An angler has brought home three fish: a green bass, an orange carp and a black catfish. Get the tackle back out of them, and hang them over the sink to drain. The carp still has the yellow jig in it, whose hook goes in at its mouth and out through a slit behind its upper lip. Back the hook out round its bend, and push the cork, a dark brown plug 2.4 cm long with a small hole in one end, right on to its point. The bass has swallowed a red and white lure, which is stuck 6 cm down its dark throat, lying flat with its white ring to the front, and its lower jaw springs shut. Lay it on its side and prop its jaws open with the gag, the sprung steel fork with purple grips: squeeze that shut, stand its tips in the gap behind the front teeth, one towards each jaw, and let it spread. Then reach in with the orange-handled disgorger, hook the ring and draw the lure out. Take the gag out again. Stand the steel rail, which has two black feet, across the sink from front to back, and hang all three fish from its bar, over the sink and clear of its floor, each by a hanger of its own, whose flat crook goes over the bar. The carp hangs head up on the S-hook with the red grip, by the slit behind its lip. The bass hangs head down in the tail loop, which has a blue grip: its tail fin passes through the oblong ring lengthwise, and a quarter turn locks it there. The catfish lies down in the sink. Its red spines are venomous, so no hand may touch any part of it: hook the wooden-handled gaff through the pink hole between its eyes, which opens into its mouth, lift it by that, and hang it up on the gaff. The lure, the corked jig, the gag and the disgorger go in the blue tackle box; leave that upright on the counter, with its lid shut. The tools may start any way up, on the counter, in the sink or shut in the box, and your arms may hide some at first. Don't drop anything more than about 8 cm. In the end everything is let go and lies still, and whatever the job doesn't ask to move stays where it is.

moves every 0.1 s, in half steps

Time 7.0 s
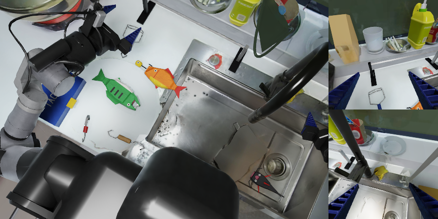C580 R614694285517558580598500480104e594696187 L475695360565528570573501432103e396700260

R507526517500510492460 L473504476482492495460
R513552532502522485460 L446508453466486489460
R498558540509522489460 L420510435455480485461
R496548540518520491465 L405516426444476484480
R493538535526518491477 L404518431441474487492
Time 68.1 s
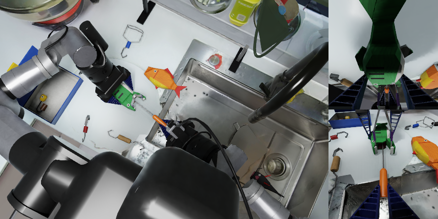C580 R497751289431548555562500578016e588703202 L468750311533591474562499578065e394679288

R523500477
R523500477
R523504479
R523506479
R523506479e513486478
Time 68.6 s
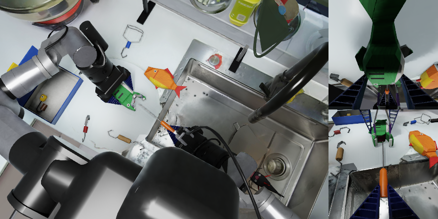C580 R505752283431548554562500579016e594697197 L468750311533591474562499578065e394679288

R522506482e513486480
R524502483
R525502479
R523500479
R523498479
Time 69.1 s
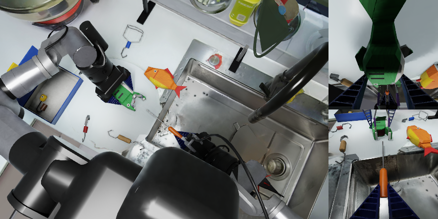C580 R512753278431548554562500578016e599691192 L468750311533591474562499578065e394679288

R523498479
R523500479
R523500479
R523500479
R509496489e506488492
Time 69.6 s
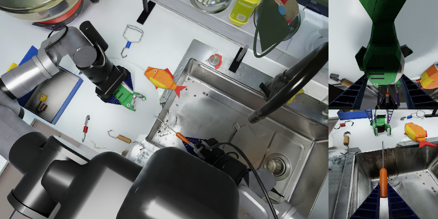C580 R518753273431548554562500579016e604683191 L468750311533591474562499578065e394679288

R496494499e495508489
R494478502
R499470498
R503474497
R506486492
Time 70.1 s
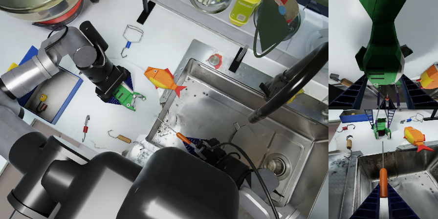C580 R518748273431548554562500579016e604681189 L468750311533591474562499578065e394679288

R510494491
R510496491
R506496492
R506498492
R506498492
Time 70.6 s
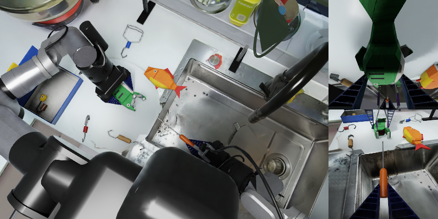C580 R521747271431548554562500579016e606677188 L468750311533591474562499578065e394679288

R506498492
R505498495
hold
hold
hold
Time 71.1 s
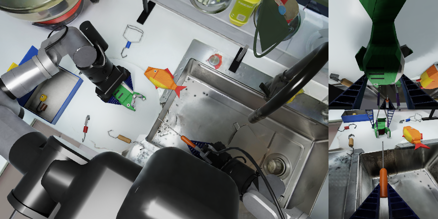C580 R522747270431548554562500579016e606675188 L468750311533591474562499578065e394679288

hold
R513502486503500503490
R528504474504500505490
R545510459504500507490
R552504457508500512490e446540370
R564502452511502516490e445526382
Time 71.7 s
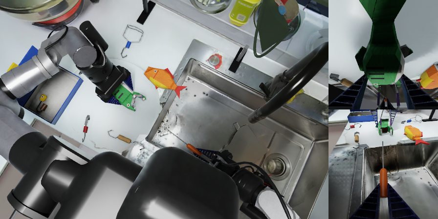C580 R529748262427542554560500580016e602677175 L468750311533591474562499578065e394679288

R569502450510504514490e452512407
R556506462505506509490
R537506475504504505490
R516502489
R506502498
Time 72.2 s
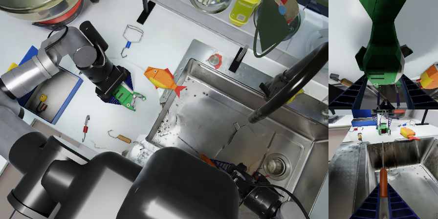C580 R538749255426536558561500579016e596678163 L468750311533591474562499578065e394679288

hold
hold
R485498512498500499490
R471500524497500497490
R456498531496500495490
R449500535494500493490
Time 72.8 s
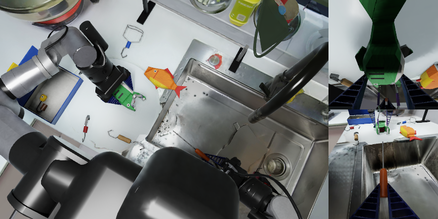C580 R533749260429540557563500578016e599678169 L468750311533591474562499578065e394679288

R445496536496498493490
R448496537496498493490
R447498535494498493490
R450498530496498493490
R467500515498496494490e527444636
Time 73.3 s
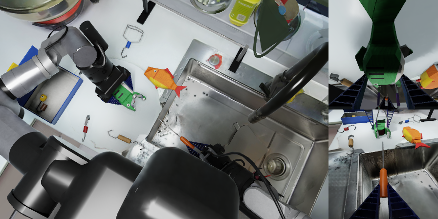C580 R521749270431545556563500577016e607673194 L468750311533591474562499578065e394679288

R475506513496498493490e508458614
R475504513496498493490
R474500511
R480500510498498499490
R484502509
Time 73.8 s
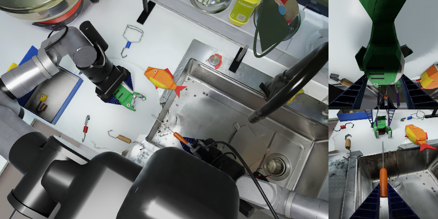C580 R515749274433550555563500578016e607667213 L468750311533591474562499578065e394679288

R486500508499500498490e495506512
R489500507e497508505
R488496508500500500490
R488498508
R489500505498500499490
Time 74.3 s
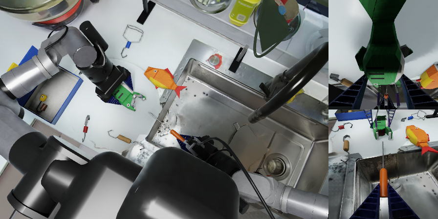C580 R513750276434551555564500577016e606668217 L468750311533591474562499578065e394679288

R491500505
R492498502e500510492
R496500499e502512485
hold
hold
